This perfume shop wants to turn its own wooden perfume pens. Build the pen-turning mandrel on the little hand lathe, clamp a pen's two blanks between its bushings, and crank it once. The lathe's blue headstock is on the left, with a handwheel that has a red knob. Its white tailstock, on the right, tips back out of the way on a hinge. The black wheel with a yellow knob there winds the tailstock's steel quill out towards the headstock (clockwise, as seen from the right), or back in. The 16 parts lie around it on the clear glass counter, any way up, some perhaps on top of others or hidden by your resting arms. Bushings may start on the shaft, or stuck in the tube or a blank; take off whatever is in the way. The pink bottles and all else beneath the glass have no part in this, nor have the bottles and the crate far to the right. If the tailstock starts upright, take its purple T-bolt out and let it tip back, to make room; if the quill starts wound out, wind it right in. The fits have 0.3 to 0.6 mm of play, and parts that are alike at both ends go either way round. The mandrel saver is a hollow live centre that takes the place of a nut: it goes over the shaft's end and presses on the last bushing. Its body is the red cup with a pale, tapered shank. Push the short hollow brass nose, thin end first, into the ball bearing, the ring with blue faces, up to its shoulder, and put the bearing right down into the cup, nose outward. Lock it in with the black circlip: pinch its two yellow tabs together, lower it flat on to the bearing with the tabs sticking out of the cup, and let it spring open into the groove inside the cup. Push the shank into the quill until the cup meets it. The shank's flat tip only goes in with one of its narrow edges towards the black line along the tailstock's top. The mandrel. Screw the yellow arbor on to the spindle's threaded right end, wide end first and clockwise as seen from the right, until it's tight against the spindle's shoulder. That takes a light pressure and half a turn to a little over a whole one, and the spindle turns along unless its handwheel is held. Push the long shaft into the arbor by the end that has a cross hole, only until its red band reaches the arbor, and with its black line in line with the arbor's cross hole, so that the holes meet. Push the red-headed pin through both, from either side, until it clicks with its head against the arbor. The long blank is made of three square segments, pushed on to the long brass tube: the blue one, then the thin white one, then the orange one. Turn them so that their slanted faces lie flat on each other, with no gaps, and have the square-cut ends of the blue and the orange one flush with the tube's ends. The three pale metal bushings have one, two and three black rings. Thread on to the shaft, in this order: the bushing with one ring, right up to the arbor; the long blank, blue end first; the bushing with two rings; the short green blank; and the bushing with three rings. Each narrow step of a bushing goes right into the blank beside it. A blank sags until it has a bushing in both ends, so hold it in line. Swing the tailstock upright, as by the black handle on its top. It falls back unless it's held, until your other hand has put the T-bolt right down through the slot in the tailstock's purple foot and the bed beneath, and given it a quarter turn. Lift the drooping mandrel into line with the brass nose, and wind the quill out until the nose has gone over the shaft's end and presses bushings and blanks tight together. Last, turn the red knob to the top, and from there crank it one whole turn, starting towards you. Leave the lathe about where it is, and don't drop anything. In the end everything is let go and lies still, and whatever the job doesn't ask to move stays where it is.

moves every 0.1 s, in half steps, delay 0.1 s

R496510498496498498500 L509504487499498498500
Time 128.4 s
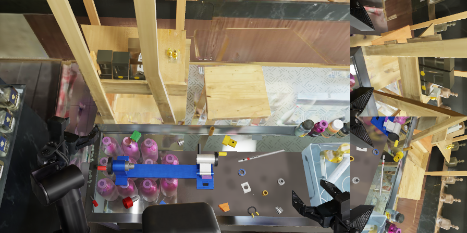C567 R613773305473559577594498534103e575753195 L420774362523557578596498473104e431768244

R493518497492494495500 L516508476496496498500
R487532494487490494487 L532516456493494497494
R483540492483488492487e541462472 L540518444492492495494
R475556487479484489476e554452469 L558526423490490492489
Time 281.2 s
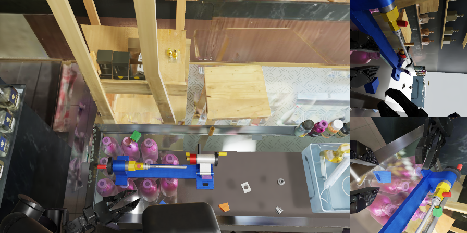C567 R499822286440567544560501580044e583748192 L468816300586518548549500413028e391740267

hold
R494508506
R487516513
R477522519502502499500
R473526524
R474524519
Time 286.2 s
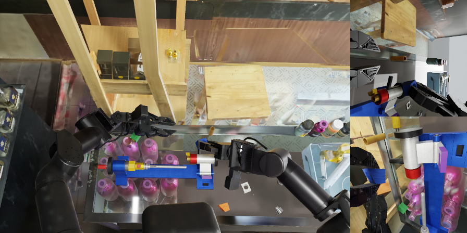C567 R531801351447572544415453475029e617732264 L503807367588547506507500400028e420725303

R539510565532452468490
R533508560530456472490
R531510554528462473490
R525510543522468479490
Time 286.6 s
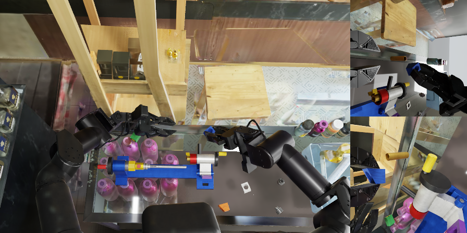C567 R539803364449574544422481440029e614729272 L503807367588547507507500400028e420725303

R520508535518474484490
R516510525513482487490
R511512517509486492490
R504518510505492497490
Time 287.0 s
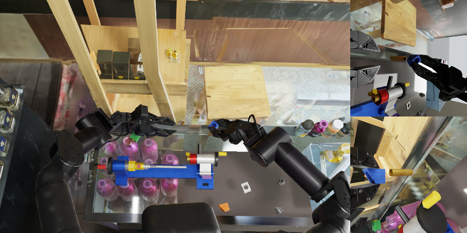C567 R543806370450574544432497427029e613727275 L503807367588547507507500400028e420725303

R502524503
R499518498
R501510497
hold
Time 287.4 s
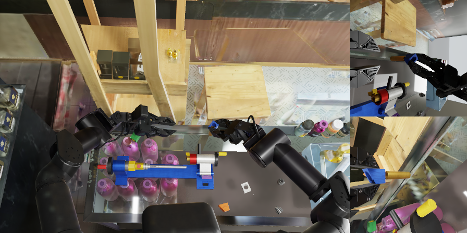C567 R543809371449574544434500425029e612728276 L503807367588547507507500400028e420725303

hold
hold
R500504500
R499506503
R501508502
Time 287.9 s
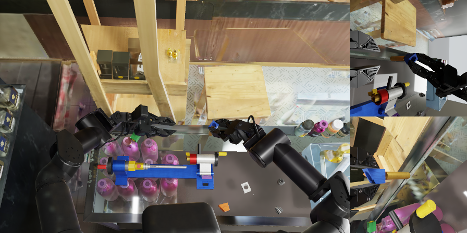C567 R544809372449574544434500425029e612728276 L503807367588547507507500400028e420725303

R500508500
R500508500
R500508500
R500508500
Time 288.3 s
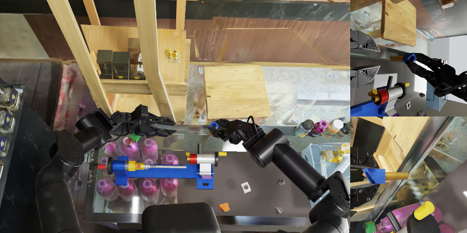C567 R544811372449574544434500425029e612729276 L503807367588547507507500400028e420725303

R500506500
R499506498
R500508500
R502510499
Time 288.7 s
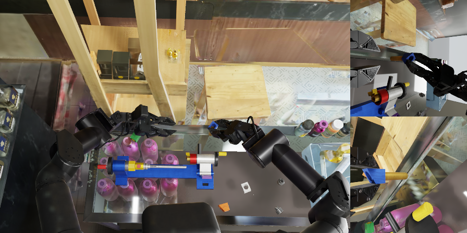C567 R544812372449574544434500425029e611729276 L503807367588547507507500400028e420725303

R499506498
hold
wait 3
R502512499
R500524500
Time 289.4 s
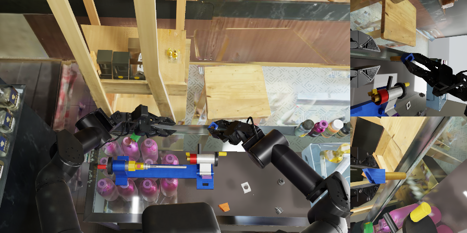C567 R543813372449574544434500425029e611730276 L503807367588547507507500400028e420725303

R502538499
R499542498
R503552493
R504556491
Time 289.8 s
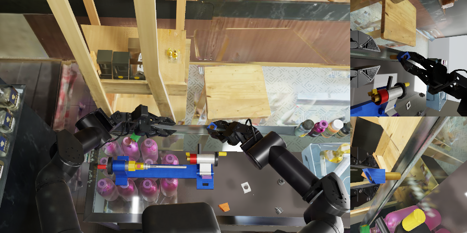C567 R543819373449573545434500425029e609733277 L503807367588547507507500400028e420725303

R504552491
R504548491
R505534492
R505526492
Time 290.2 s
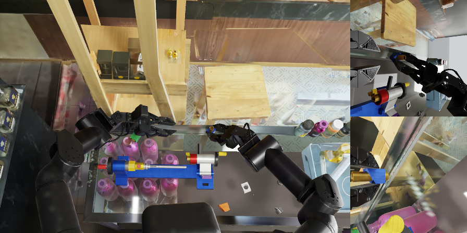C567 R543827373449573545434500425029e606736277 L503807367588547507507500400028e420725303

R504516495
R504510495
R504506495
R504506495
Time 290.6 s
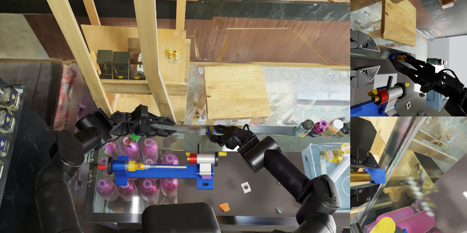C567 R543829372449573544434500425029e605737277 L503807367588547507507500400028e420725303

R502506496
R502506496
R504506495
R504506495
R504506495
R502506496
R502506496
R504506495
R504506495
R502504496499500498514
R501502497499500498512
R502502496499500498510
R501496502
R502498503
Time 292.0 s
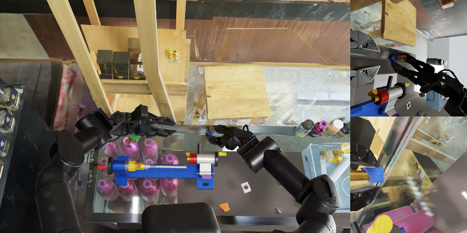C567 R543829372449574544434500425039e605737277 L503807367588547507507500400028e420725303

R502498503
R502498503
hold
R501496502
R501496502
hold
R502498503
R502498503
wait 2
R508488497
R515478490
R528462480
R532454473
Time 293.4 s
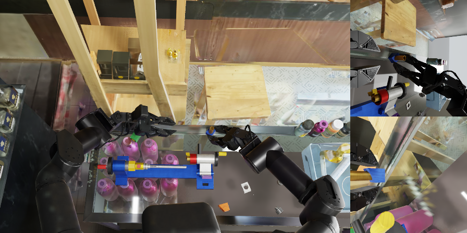C567 R545827370449574544434500424040e608735275 L503807367588547507507500400028e420725303

R533450463493504497500
R531450455487508494500
R527440452485510491500
R530436450484510489500
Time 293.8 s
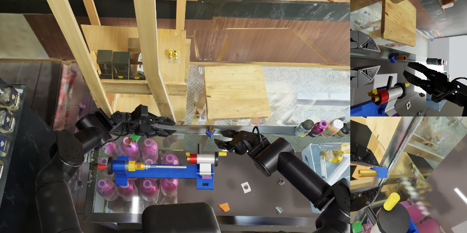C567 R552818361454579540431496428040e616728271 L503807367588547507507500400028e420725303

R526440455485508491505
R526450462487508491505
R523464465490510492500
R523472462490510492500
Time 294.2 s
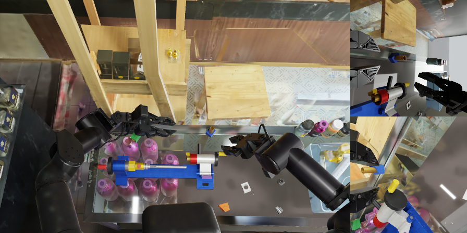C567 R557809351462586533426493434043e620721269 L503807367588547507507500400028e420725303

R527484452485510491500
R531490448484512489500
R533494444483514487500
R537496434482516486500
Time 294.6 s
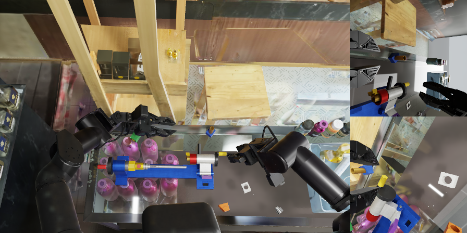C567 R563806340471592526420491441044e622718267 L503807367588547507507500400028e420725303

R533502439484514486500
R531506448485512488500
R527514452485512488500
R529522456488512489500
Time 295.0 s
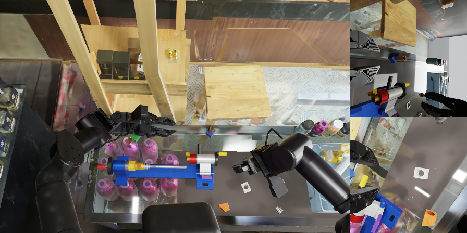C567 R569807328482597517413493451044e623717265 L503807367588547507507500400028e420725303

R526536448488512489500
R529546441484514486500
R528548442485514488500
R523544450488512489500
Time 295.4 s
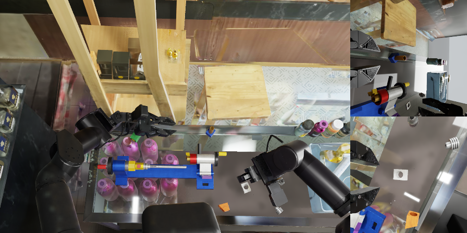C567 R575814318493599510409497459044e623718264 L503807367588547507507500400028e420725303

R518532458490508492500
R513524468491506494500
R507512484496504498500
R500506496
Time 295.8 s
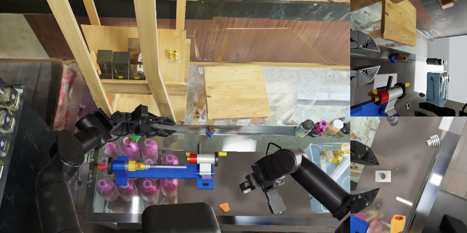C567 R579819311499600504406500465044e623720263 L503807367588547507507500400028e420725303

hold
hold
hold
R498512501
R498524504
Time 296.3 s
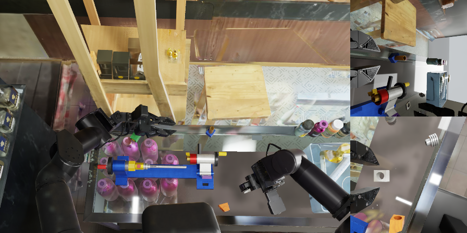C567 R579820311499600504406500465044e623720263 L503807367588547507507500400028e420725303

R498536504
R497542502
R497538499
R496532498497502499500
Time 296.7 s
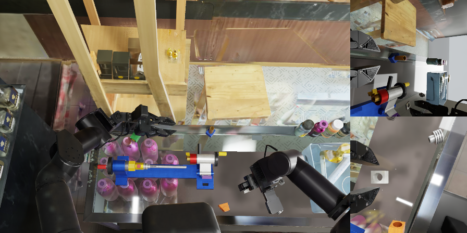C567 R579827312499600504406500465044e621723263 L503807367588547507507500400028e420725303

R499526498
R497524499
R499514498
R498506497
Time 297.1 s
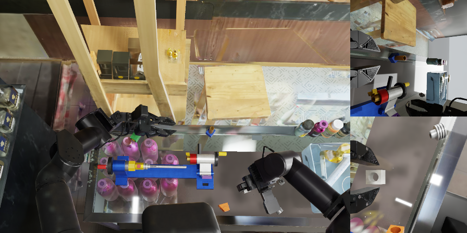C567 R579832312499600503406500466044e620726264 L503807367588547507507500400028e420725303

R499502498500500500460
R499502498500500500460
R500500500500500500465
R500500500500500500472
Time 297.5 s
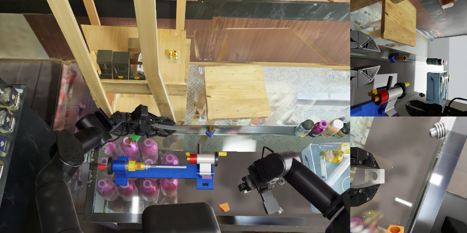C567 R579832312499600503406500466029e620726264 L503807367588547507507500400028e420725303

R500500500500500500472
R500500500500500500472
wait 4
R500486500
R499472498
R500458504
R501452509
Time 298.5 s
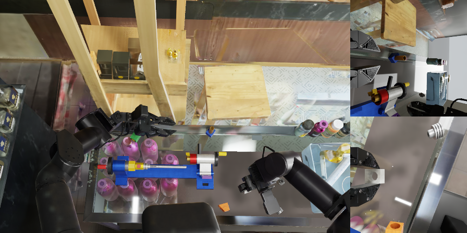C567 R578829311499600502406500466029e620725264 L503807367588547507507500400028e420725303

R494456520505506497490
R489460528507512496490
R478458540508518497490
R472452553510522496490
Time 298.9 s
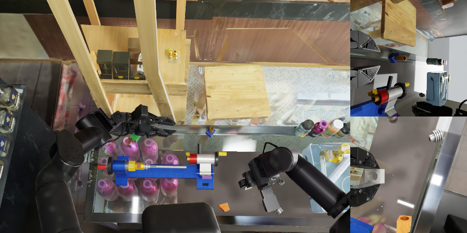C567 R577820315501600505404503472029e621723265 L503807367588547507507500400028e420725303

R466448559511524495490
R466446559513526494490
R468454554511524495490
R469464548510520496490
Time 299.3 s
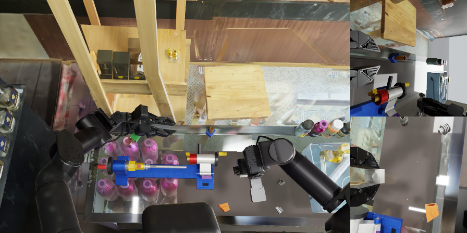C567 R571811325507599511401508490029e619724268 L503807367588547507507500400028e420725303

R470476550510520496490
R468482551512522497490
R462490557514526496490e468534520
R460494563514528496490e458540524
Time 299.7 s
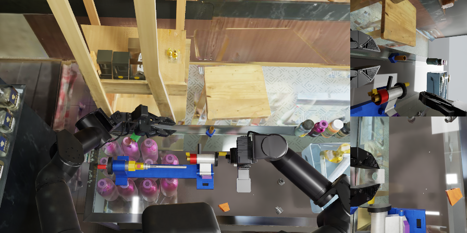C567 R566806335513598517401512507029e614727273 L503807367588547507507500400028e420725303

R447500574518534498490
R446500584522540498490
R439502583523540499490
R440504585523540499490
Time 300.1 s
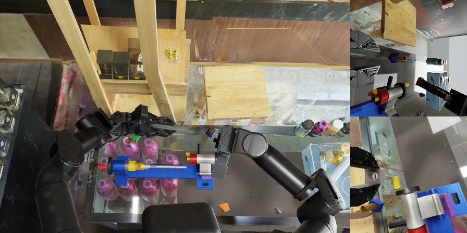C567 R558806349521594525406513531029e606735278 L503807367588547507507500400028e420725303

R445506575522536501490
R451506564518530503490
R464504551514524500490
R470504543512520500490
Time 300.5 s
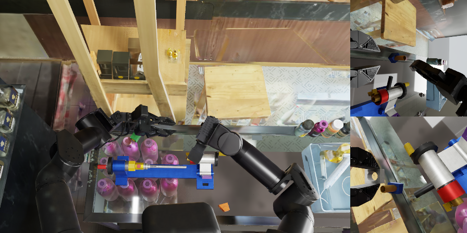C567 R548807366530589534418505558029e590742285 L503807367588547507507500400028e420725303

R479506530510514501490e468498520
R485510521506508501490e479496516
R495516510
R496522505
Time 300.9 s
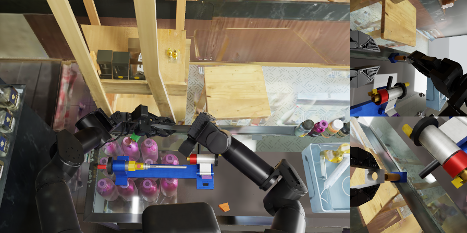C567 R544809372532587537424501565029e583743288 L503807367588547507507500400028e420725303

R498516501
R499508498
hold
hold
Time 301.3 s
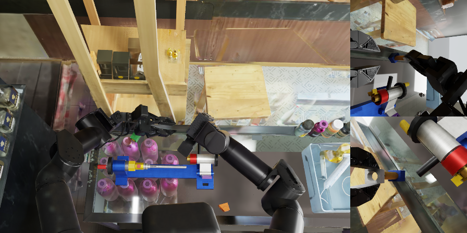C567 R544811372533587537424501565029e582743288 L503807367588547507507500400028e420725303

hold
R500506496497502502490
R497508492494504506490
R497508495496502505490
R500508500
R500510500
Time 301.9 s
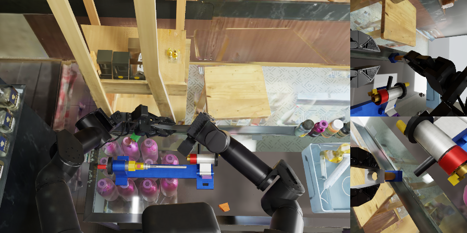C567 R543812372531589534425501566029e582744288 L503807367588547507507500400028e420725303

R502508499
R500504500
R501502502
R502502503
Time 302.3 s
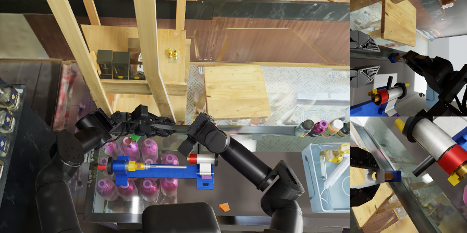C567 R543814372531589534425501566029e582744288 L503807367588547507507500400028e420725303

R503500505
R503498505497500502490e506486510
R502498503e506486510
R507498507
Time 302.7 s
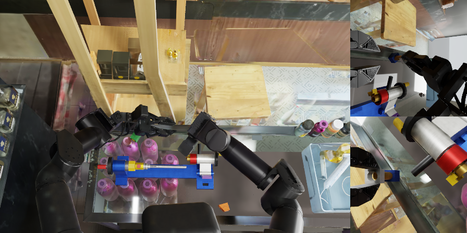C567 R543814372530590533425501566029e582743289 L503807367588547507507500400028e420725303

R504504502
R503504501
R501504502
R500506500
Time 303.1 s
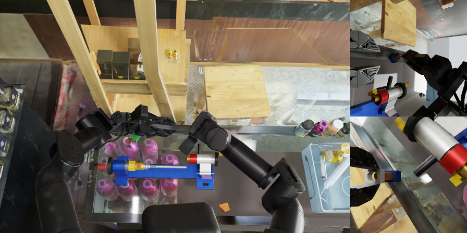C567 R544815372530590533425501566029e582742289 L503807367588547507507500400028e420725303

R500506500
R499506498
R499508498
R499508498
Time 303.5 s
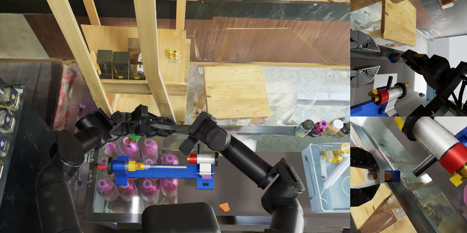C567 R544816373530590533425501566029e582743289 L503807367588547507507500400028e420725303

R499504498
hold
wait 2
R500508500
R500516500502500499490
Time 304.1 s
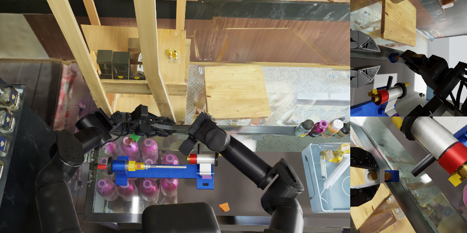C567 R544816372530590533425501566029e582743289 L503807367588547507507500400028e420725303

R502524499
R501528497
R501526497502500499490
R499524498
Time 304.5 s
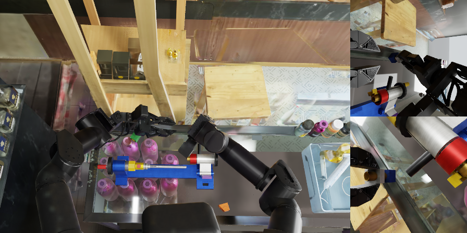C567 R544821373530589534425500566029e580744289 L503807367588547507507500400028e420725303

R499522498
R502516499
R502508499
R501506497
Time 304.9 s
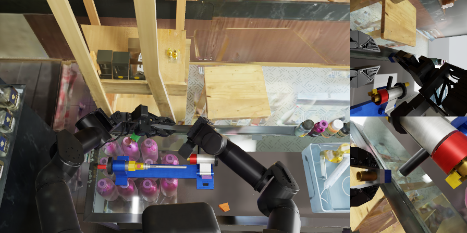C567 R544824373531589535425500566029e579745288 L503807367588547507507500400028e420725303

R501504497
R501504497
R501504497
R501504497
R501504497
R501504497
R501504497
R501504497
R501504497
R501504497
R501504497
R501502497500500500514
R501502497500500500512
R499502498500500500510
R501496502
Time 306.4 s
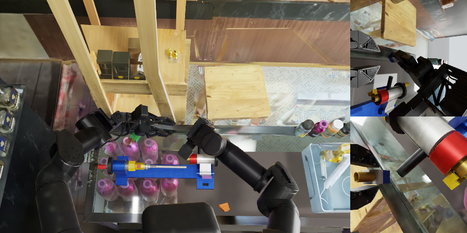C567 R544825372531589534425500566038e579745288 L503807367588547507507500400028e420725303

R502496503
R500496504
R502496503
R499496503
R499496503
R499496503
R499496503
R499496503
R499496503
R499496503
R501496502
R496484498
R493472493
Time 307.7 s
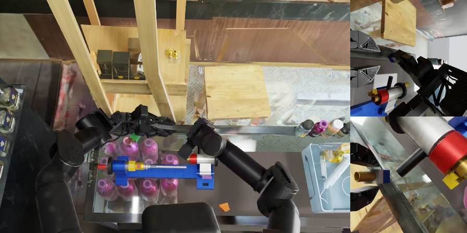C567 R543825372531589535425500566039e579745288 L503807367588547507507500400028e420725303

R487460487
R487454482
R491460475497502507500
R500470469495504510500
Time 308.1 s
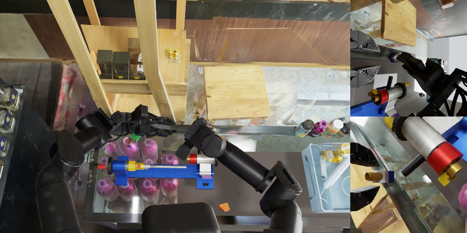C567 R541817369530589534425500566039e582745287 L503807367588547507507500400028e420725303

R512476459492508517500
R517478449491508523500
R528474435489512531505
R530472424486514535505
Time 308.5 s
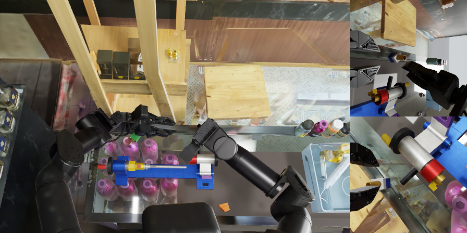C567 R542812361521593529428495569039e589745283 L503807367588547507507500400028e420725303

R534474422486514535505
R531478421486514535500e581474433
R534488419482514535500e578468429
R538494417481514533500
